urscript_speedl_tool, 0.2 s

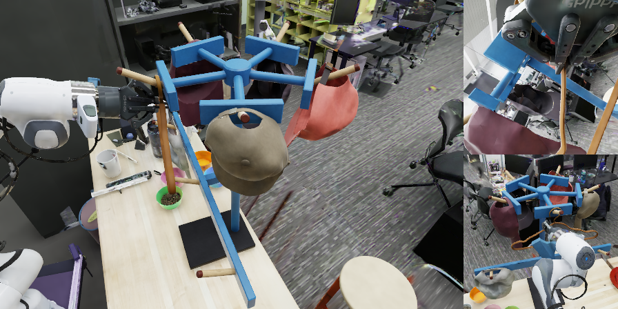R -182 402 648, 85 32 42, -6 85 -52, 6. Camera 1039, 0 67 75, 100 0 0

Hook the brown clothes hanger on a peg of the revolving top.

speedl(in_tool([-0.015, -0.013, 0.002, -0.01, 0.04, 0.04]), a=5)
rq_move(254)
